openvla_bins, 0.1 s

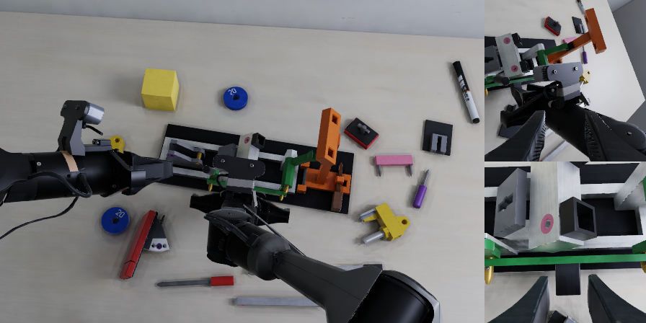R 3 64 945, 10 -17 98, 98 17 -7, 29. L -120 8 731, 79 -5 61, 61 9 -78, 31. Camera 951, 0 -41 -91

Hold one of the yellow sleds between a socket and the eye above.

137 132 123 126 128 136 175 128 128 128 128 128 128 81
